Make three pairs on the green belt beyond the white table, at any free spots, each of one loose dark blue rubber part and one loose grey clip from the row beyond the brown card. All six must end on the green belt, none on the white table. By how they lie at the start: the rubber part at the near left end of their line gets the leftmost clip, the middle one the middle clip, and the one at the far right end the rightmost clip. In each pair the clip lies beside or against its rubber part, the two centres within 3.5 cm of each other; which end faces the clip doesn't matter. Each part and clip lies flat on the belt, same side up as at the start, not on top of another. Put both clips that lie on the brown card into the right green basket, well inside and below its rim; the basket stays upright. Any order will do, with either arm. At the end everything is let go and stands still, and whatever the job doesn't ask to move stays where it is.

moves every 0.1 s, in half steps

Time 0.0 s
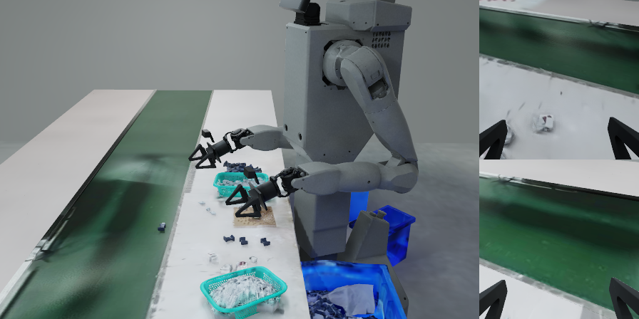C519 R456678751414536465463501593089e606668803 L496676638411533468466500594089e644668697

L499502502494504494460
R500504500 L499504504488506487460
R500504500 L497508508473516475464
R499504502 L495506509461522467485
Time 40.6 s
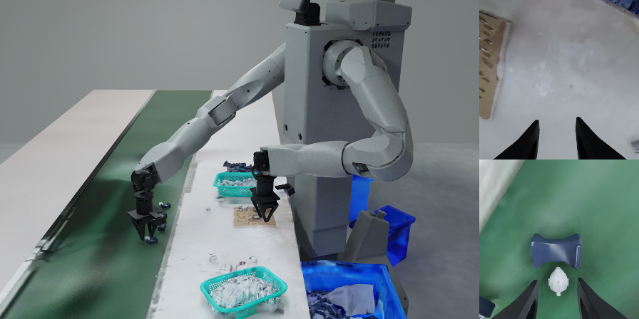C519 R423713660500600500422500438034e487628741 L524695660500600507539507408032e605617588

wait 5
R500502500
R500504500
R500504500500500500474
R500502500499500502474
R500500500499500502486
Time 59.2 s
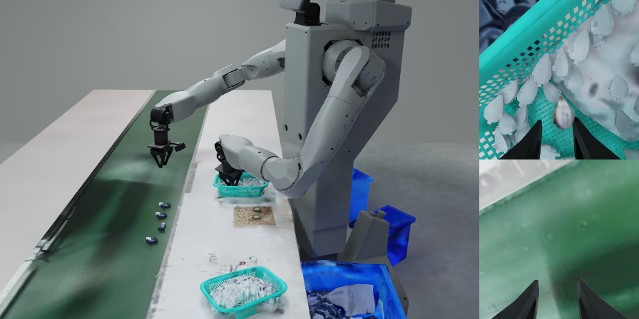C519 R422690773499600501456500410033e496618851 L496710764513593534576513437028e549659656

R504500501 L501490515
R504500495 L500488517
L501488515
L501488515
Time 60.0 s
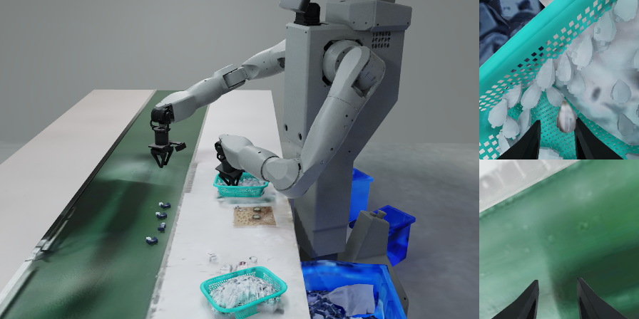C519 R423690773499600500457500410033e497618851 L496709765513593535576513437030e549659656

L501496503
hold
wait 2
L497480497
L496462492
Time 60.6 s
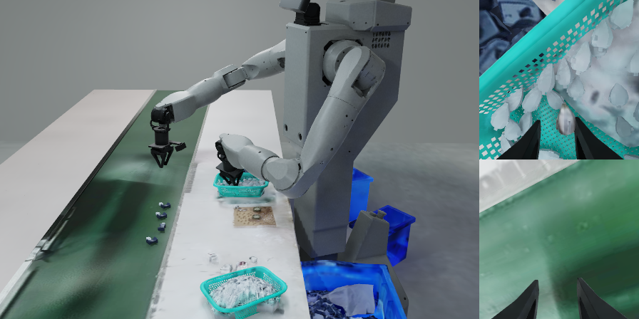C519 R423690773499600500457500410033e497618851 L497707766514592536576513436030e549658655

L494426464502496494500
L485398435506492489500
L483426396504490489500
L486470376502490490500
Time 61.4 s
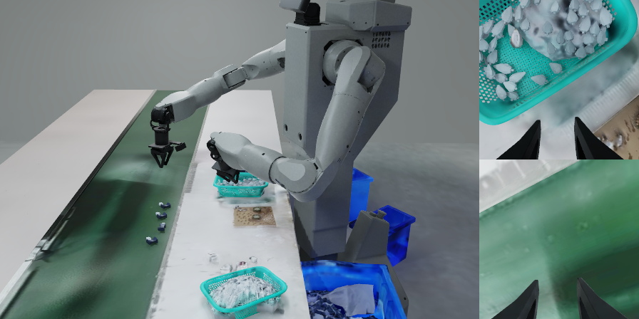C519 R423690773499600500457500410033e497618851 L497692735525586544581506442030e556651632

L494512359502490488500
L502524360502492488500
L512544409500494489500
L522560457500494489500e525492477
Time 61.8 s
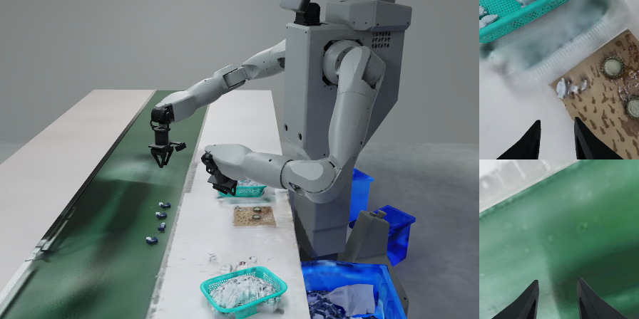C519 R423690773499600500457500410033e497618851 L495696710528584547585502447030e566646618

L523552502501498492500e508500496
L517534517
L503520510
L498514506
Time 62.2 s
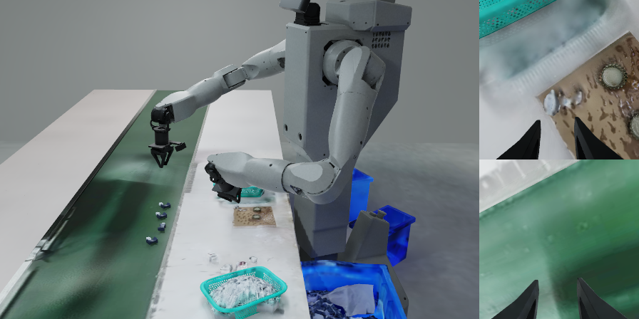C519 R423690773499600500457500410033e497618851 L499703712530582548585499447030e567647619

L501510503
L500506500
L499504497
L499504497
hold
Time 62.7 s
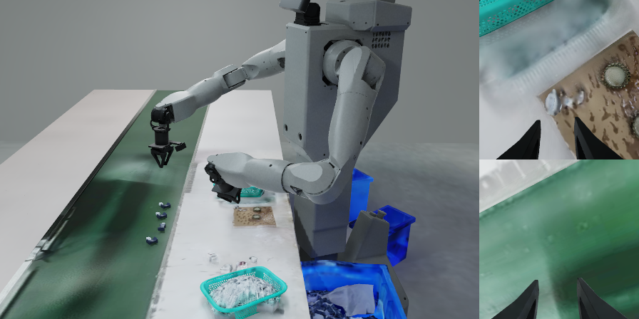C519 R423690773499600500457500410033e497618851 L499703712530583548585500447030e567647619

hold
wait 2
L498516510
L499532521
L508540526
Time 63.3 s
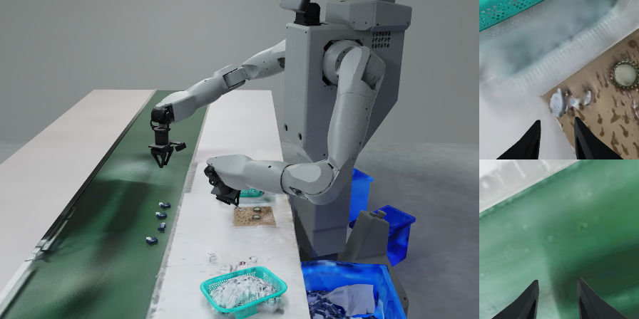C519 R423690773499600500457500410033e497618851 L498707714529583547585500448030e566649621

L518536528
L515526518
L507518511
L502510505
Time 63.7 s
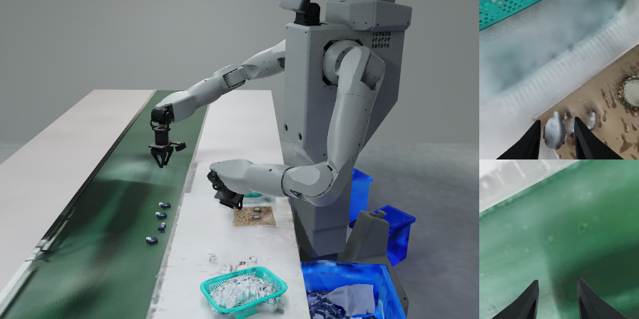C519 R423690773499600500457500410033e497618851 L501712718530583548585499447030e567651623

L501506504
L499502502499500502478
L500500500499500502478
L503500499500500500488
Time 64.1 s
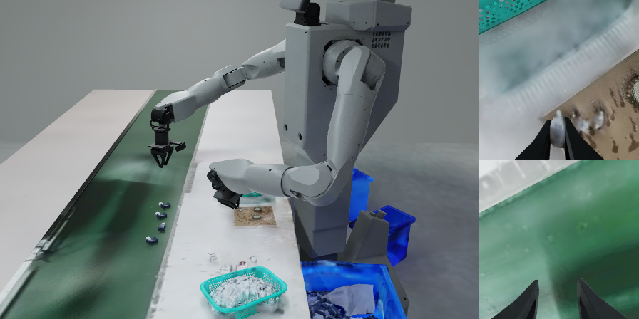C519 R423690773499600500457500410033e497618851 L500712718529583548585501448012e567651623

L505502498
L504502499
L504500499
L504500499
L504500499
hold
L503484499
L502466501
L498424512497496503490
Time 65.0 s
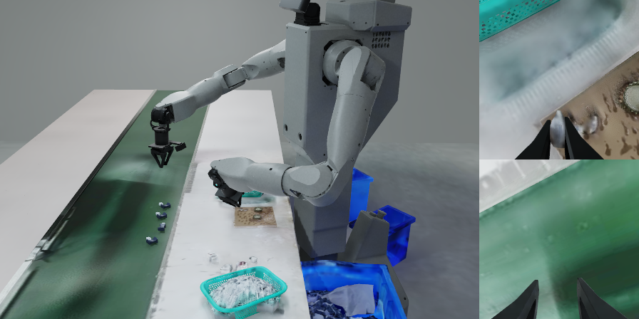C519 R423690773499600500457500410033e497618851 L502709719531583547585498447012e566651623

L492394521493494508490
L482396555491494512490
L479420586491494514490
L486456608492494510490
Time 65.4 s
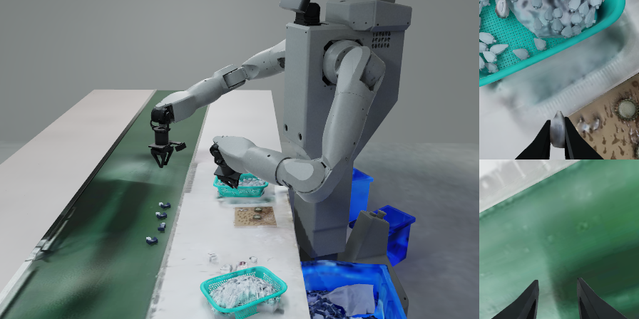C519 R423690773499600500457500410033e497618851 L499693728523588542588500453012e560649625

L498476616495498507490
L494490609495496507490
L487498600495494509490
L487530589494494511490
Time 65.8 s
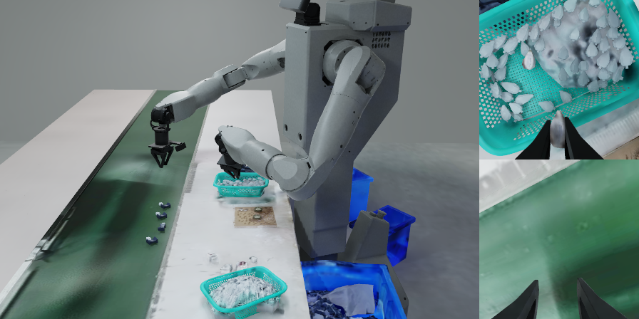C519 R423690773499600500457500410033e497618851 L500693748518590539589502455012e552653638

L490558581492494510490
L495566549494494506490
L501560526495494502490
L500546511
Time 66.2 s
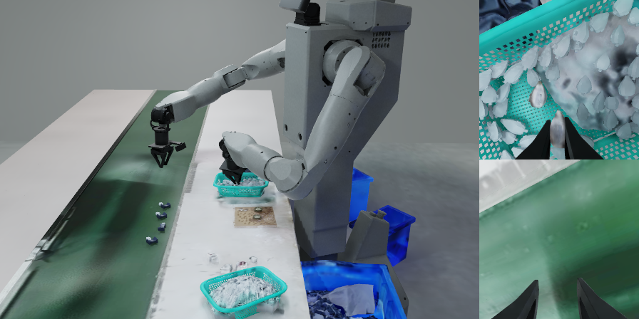C519 R423690773499600500457500410033e497618851 L501705758514592536590503457012e551657648

L495538507
L493518508501500503519
L495506509501500503519
L496500505501500503517
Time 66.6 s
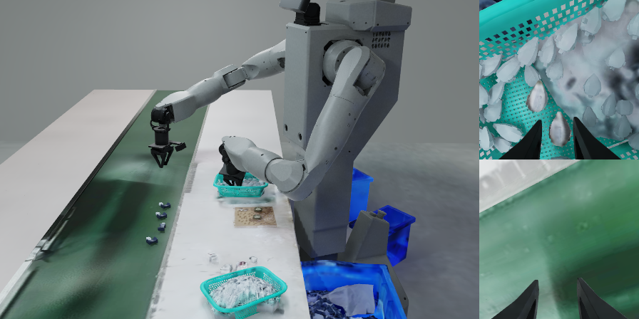C519 R423690773499600500457500410033e497618851 L500709758513593535591503458028e552658649

L495498502
L494498500
L496498501
L494498500
L496498501
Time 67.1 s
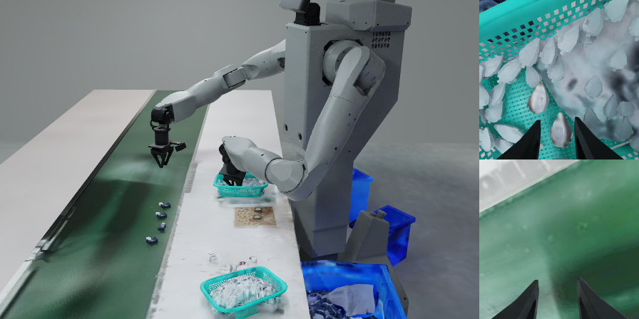C519 R423690773499600500457500410033e497618851 L500709758513593536591503458030e552658649

hold
L490446481
L483394460
L477372453
L465388449
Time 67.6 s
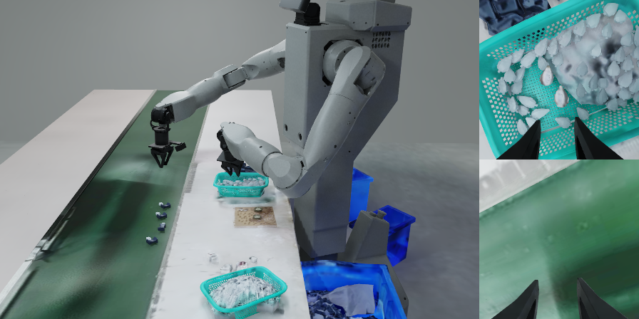C519 R423690773499600500457500410033e497618851 L497690753512592536591505458030e548653643

L488444470
L504486489
L511506500
L508506501
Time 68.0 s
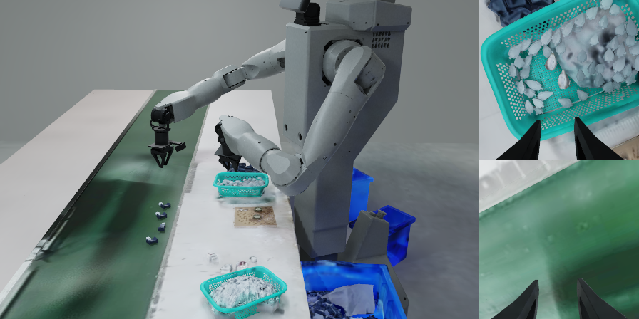C519 R423690773499600500457500410033e497618851 L496686750512593536591505458030e546650640

hold
hold
hold
hold
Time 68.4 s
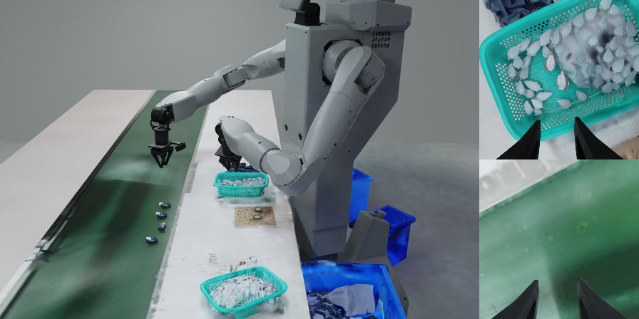C519 R423690773499600500457500410033e497618851 L496686750512593536591505458030e546650640

hold
hold
hold
hold
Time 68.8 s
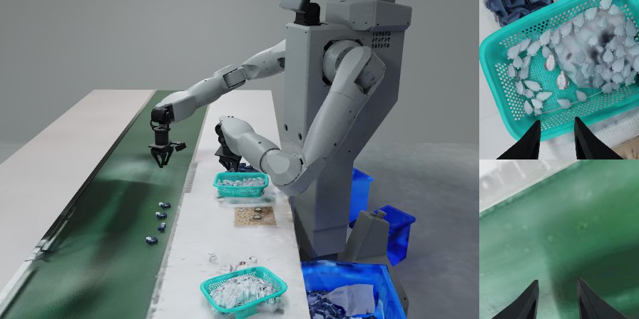C519 R423690773499600500457500410033e497618851 L496686750512593536591504458030e546650640

hold
hold
hold
hold
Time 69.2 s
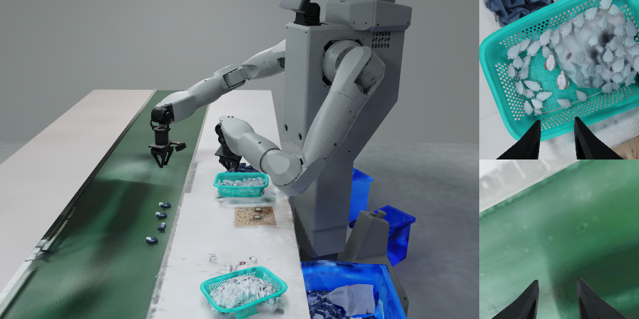C519 R423690773499600500457500410033e497618851 L496686750512593536591504458030e546650640

done
